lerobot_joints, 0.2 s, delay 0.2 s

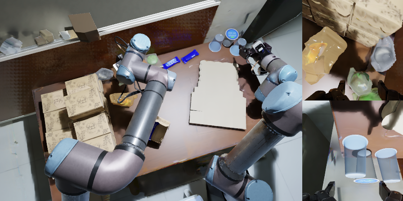R joints 41 -56 114 -196 -49 -30, 667 -600 123, 87 0 -50, -1 100 0, 79. L joints 54 -51 70 -102 -71 32, 701 62 112, 11 31 -94, 92 33 21, 62. Camera 215 66 1146, 28 -9 -95, -30 -96 0
{"right_j1.pos": 41.3, "right_j2.pos": -55.8, "right_j3.pos": 114.3, "right_j4.pos": -196.4, "right_j5.pos": -49.4, "right_j6.pos": -29.8, "right_grip.pos": 91, "left_j1.pos": 53.5, "left_j2.pos": -51.4, "left_j3.pos": 69.9, "left_j4.pos": -102.0, "left_j5.pos": -71.2, "left_j6.pos": 32.0, "left_grip.pos": 70}

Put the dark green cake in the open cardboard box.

{"right_j1.pos": 41.3, "right_j2.pos": -55.8, "right_j3.pos": 114.3, "right_j4.pos": -196.4, "right_j5.pos": -49.4, "right_j6.pos": -29.8, "right_grip.pos": 91, "left_j1.pos": 54.3, "left_j2.pos": -50.0, "left_j3.pos": 68.2, "left_j4.pos": -102.5, "left_j5.pos": -72.4, "left_j6.pos": 46.0, "left_grip.pos": 70}
